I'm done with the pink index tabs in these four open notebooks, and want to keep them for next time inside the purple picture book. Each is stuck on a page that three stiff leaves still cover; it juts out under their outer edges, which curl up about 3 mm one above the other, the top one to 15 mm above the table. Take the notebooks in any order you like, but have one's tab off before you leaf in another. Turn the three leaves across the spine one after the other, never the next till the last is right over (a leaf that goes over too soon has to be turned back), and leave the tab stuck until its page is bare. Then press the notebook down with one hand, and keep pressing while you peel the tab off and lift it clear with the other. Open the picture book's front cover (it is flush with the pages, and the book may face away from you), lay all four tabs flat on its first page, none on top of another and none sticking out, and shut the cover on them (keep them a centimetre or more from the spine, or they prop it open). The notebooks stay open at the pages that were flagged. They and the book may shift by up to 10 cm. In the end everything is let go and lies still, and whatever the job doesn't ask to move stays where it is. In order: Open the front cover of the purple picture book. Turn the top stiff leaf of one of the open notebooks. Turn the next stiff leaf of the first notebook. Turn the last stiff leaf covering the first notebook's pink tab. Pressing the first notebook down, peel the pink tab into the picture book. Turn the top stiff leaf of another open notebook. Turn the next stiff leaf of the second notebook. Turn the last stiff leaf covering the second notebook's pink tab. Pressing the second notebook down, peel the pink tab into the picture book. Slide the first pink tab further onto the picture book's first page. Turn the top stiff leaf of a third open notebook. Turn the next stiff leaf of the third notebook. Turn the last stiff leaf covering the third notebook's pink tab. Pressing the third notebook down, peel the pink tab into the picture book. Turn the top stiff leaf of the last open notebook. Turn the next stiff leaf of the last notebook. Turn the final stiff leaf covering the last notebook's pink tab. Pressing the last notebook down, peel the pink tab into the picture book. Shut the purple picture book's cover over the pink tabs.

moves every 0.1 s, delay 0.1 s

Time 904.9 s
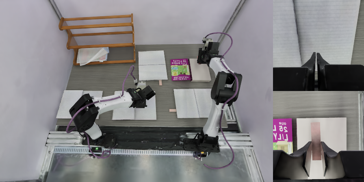C561 R604715426503568574600500496017 L497718343505587549600497496000

R499507497
R499507497
R499506497
R499506497
R499506497
R500506497
R500506497
R499506498
R500506498
R499506498
R500508501500501500500
R501510504
R502517505
R503521506
R502526506
R502529505
R502529504500502500500
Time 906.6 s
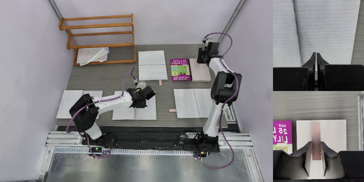C561 R604717427503567574600499496017 L497718343505587549600497496000

R502524504
R501521502500502500500
R501519501499502500500
R501521500
R502522499497502500500
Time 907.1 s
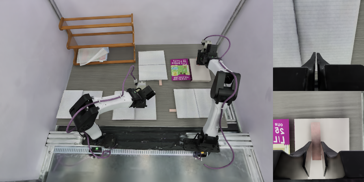C561 R604720427503567574600500496017 L497718343505587549600497496000

R503521499497502500500
R503519500
R502517500
R502515500
R502515500
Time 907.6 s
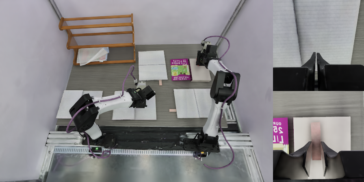C561 R604722427503568574600500496017 L497718343505587549600497496000

R503514500
R502509500
R501503501
R501498501
R501497501
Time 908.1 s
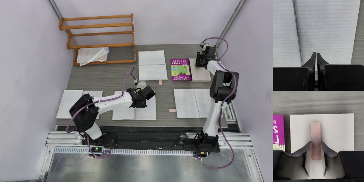C561 R604726427504569572600499496017 L497718343505587549600497496000

hold
hold
hold
hold
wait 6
R500499500500500500515
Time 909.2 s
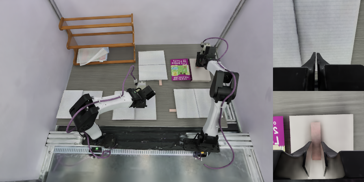C561 R604726427504569572600500495017 L497718343505587549600497496000

R500499500500500500515
R500499500500500500512
hold
hold
hold
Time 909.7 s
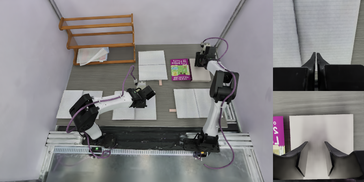C561 R604726427504569572600500495031 L497718342505587549600496496000

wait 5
R500496497 L501498500498502498500
R500493495498500500500 L502496500496504496500
R498484488497502499500 L503490503493506490500
R496474481497503497500 L502483508492508485500
R486468465495505493500 L501477516490509477500
R477465451494506489500 L501472519490511471500
R463473436489507485500 L498476523488512466500
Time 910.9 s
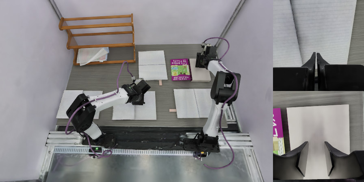C561 R604723420509572568600496491031 L495716346517590539598484494000

R454483427485507483500 L496481525488513464500
R454492421482508481500 L494490526489512465500
R459499415479510479500 L493496527490511466500
R463500413478511477500 L495508523491509472500
R465499412478512476500 L494518519491507477500
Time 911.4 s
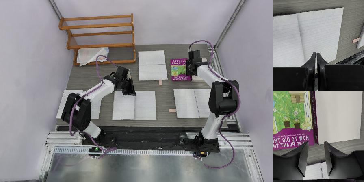C561 R584715396525579556597476491031 L487712359549583526586450498000

R466499412479511476500 L497517511494506484500
R467499411479511476500 L498512507497504488500
R467499415481511477500 L501504504499504492500
R465500420483510477500 L502500502500503494500
R464506432486508480500 L502499501501502496500
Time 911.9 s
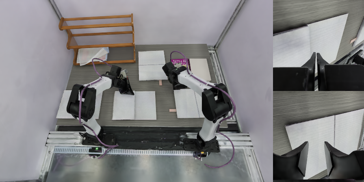C561 R563715367545582536588453494031 L483720364559578518580439502000

R465514437487507481500 L503497501501502496500
R474515447489505484500 L503497501501502496500
R480512457492503486500 L502497500501502496500
R488506471495501489500 L502497500501502496500
R493503480496500491500 L502498500501502497500
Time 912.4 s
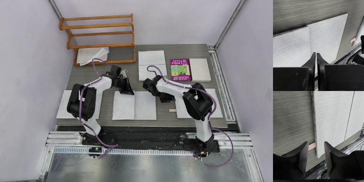C561 R547721348557578526581441499031 L484720364560578518579438501000

R498500488496500493500
R502498491496500494500
R505497493496500494500
R505497493496500494500
R505497493496499494500
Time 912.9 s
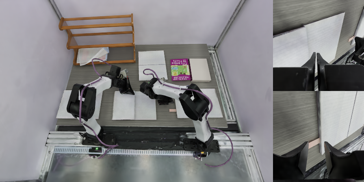C561 R544722346559577526580440498031 L484719364563576518577436500000

R505497493495499494500
R505497493496499494500
R504498494496499495500
R504498496498499497500
R503498498
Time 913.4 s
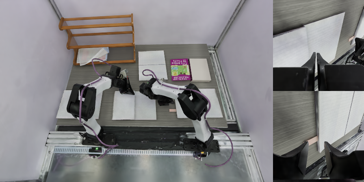C561 R545722344562575523577436501031 L484719364563576518577436500000

R501499500
hold
hold
R500499501501500500481
R500499501501500500481
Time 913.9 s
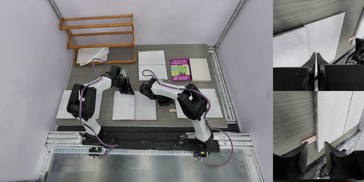C561 R546721344562575523577436501029 L484719364563576518577436500000

R500500501500500500485
hold
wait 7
R504499506502500496500
R508499510503500492500
R508507518503500489500
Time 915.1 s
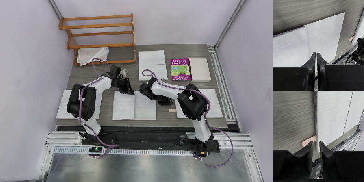C561 R546721344563574523576435501012 L484719364563576518577436500000

R507516523503501487500
R507527518501500491500
R508532511501500495500
R510526503
R510521500500500499500
